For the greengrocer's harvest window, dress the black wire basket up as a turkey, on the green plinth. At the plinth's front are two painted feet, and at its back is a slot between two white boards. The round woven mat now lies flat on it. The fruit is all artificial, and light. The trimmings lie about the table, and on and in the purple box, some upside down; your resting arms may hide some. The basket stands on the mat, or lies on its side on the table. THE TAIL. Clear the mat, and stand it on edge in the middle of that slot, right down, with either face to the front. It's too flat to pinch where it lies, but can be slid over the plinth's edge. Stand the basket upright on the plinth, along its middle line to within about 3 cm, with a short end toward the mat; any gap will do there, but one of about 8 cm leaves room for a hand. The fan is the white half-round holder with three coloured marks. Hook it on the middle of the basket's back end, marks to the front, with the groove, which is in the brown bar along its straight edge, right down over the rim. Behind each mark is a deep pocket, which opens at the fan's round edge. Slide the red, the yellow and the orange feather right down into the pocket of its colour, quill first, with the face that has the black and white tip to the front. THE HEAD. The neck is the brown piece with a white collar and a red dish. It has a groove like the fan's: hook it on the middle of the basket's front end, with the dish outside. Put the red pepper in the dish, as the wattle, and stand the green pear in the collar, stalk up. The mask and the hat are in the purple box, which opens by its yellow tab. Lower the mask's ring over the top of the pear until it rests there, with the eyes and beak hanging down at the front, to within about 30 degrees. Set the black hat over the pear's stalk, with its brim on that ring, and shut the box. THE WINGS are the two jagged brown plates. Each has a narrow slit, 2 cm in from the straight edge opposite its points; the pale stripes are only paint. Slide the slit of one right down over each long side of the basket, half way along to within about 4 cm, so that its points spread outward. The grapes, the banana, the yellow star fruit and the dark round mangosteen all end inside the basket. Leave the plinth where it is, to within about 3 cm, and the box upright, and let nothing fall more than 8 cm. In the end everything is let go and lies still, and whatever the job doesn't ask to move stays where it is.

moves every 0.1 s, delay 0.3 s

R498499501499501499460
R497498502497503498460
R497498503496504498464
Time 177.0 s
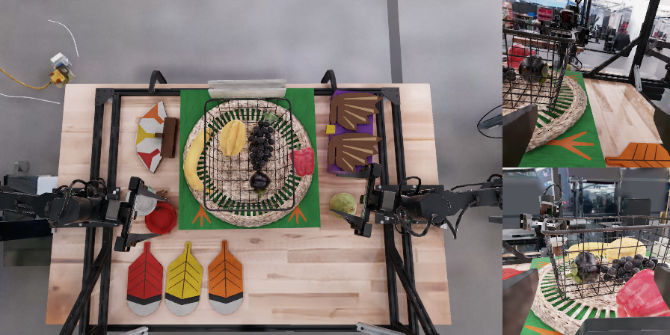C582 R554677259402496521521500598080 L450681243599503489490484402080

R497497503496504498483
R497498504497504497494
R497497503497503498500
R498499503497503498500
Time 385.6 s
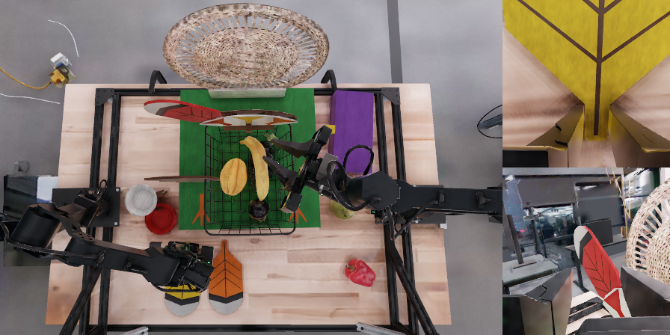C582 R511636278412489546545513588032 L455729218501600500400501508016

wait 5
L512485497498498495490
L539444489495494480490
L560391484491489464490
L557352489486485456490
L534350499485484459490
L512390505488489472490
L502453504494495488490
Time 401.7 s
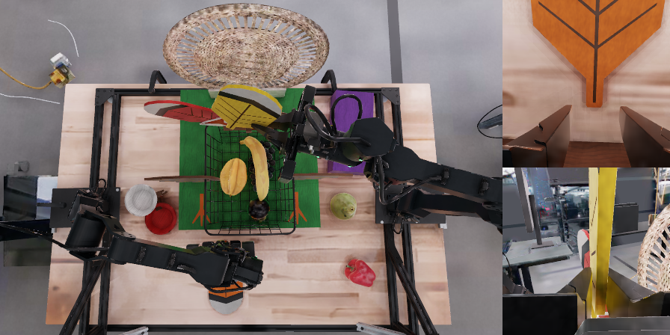C582 R504629290404500528528505596006 L484718220500600500400500496032

R502496505501495496495
R500498504500497497495
R500499504500497498495
R501499504500498498495
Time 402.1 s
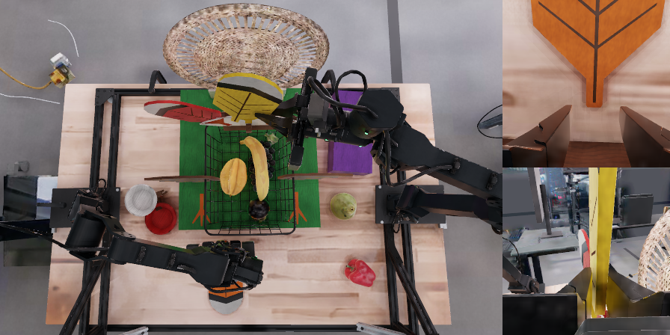C582 R505627294402506519519503598006 L484718220500600500400500496032

R501499503500497498495
R501498503500497498495
R501499504
hold
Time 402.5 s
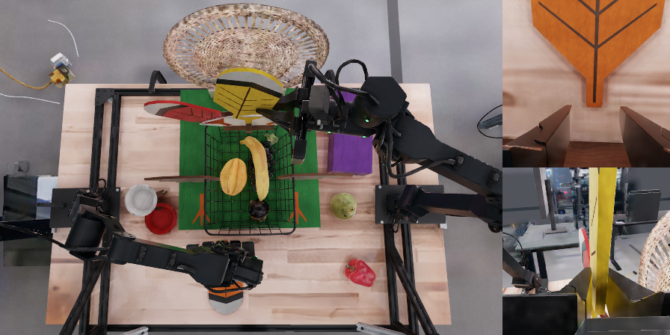C582 R506626296402509516516503599006 L484718220500600500400500496032

hold
hold
hold
hold
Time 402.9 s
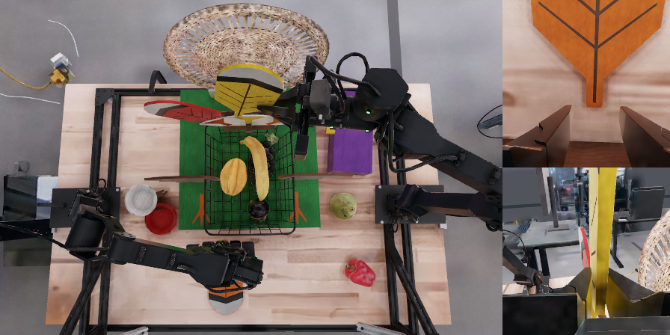C582 R506626297401510514514503599006 L484718220500600500400500496032

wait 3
R500501501501498497495
R500502505503495493495
R502504509504492490495
R504503511504490490495
R506503510503490491495
R505502506501493494495
R503501503500497497495
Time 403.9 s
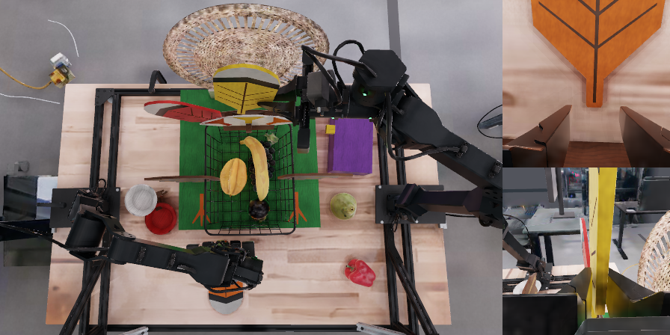C582 R507627300402521505504498600006 L484718220500600500400500496032

hold
hold
hold
hold
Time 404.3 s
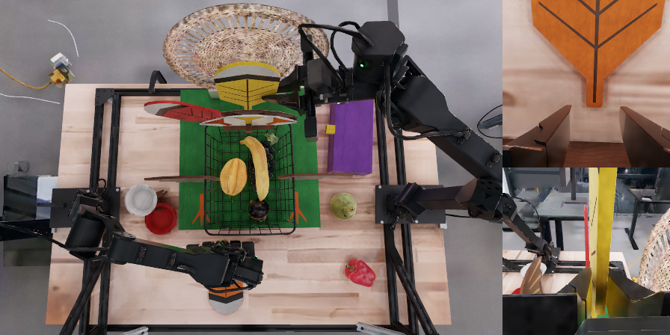C582 R508627301404526499498497600006 L484718220500600500400500496032

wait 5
R501506498
R501511496501500501495
R500510497
R500509499
R500511500
R500510501
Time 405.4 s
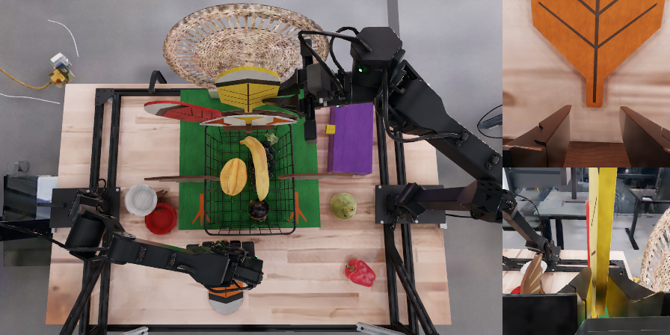C582 R509630301403526499498496600006 L484718220500600500400500496032

R500509501
R500511500
R500512500
R500511500
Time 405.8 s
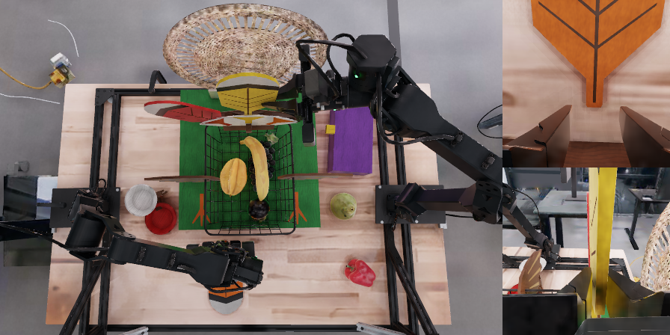C582 R509634301403526499498496600006 L484718220500600500400500496032

R500509501
R500509500
R500508500
R500508500
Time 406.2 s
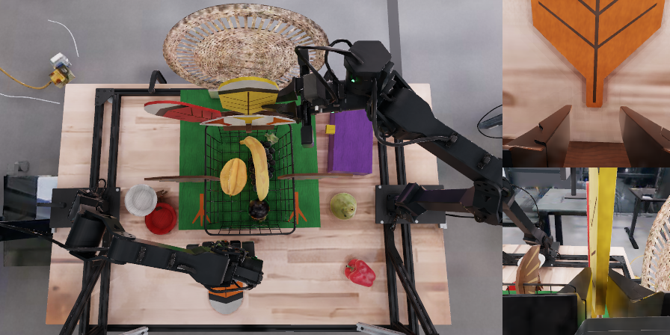C582 R509638301403526499498496600006 L484718220500600500400500496032

R500507500
R500507500
R500506500
R500505500
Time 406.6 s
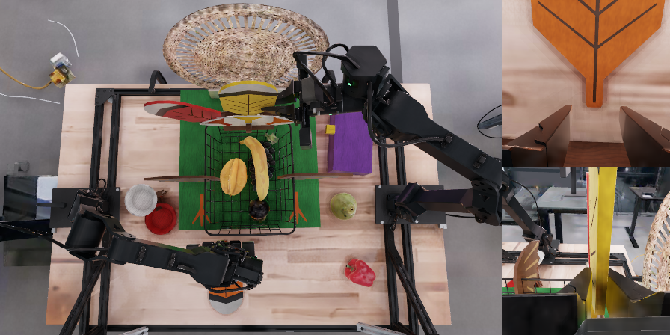C582 R509641301403526499498496600006 L484718220500600500400500496032

R500505501
R500504501
R500504500
R500505499
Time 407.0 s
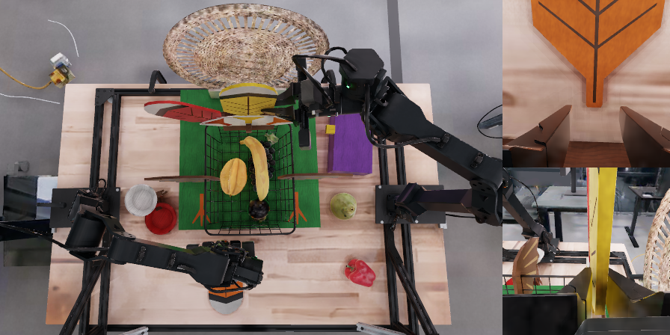C582 R509643301403526499498496600006 L484718220500600500400500496032

R499505500
R500504500
R500505500
R500505501
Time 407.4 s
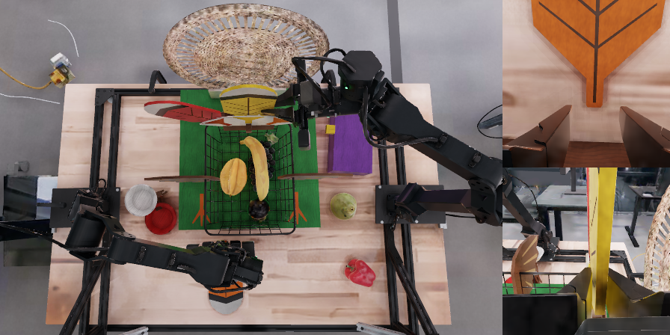C582 R509645301403525499498496600006 L484718220500600500400500496032

R500505501
R500504500
hold
hold
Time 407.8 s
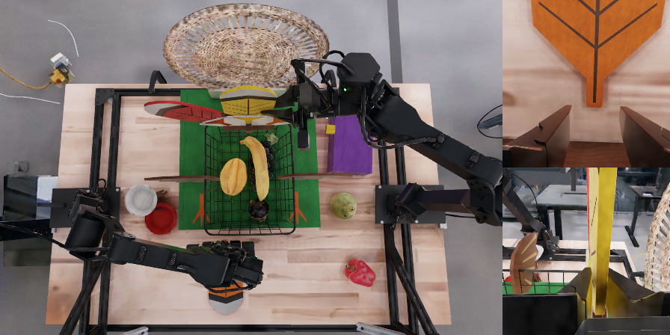C582 R509647301403525499498496600006 L484718220500600500400500496032

hold
hold
hold
R500501500500500500527
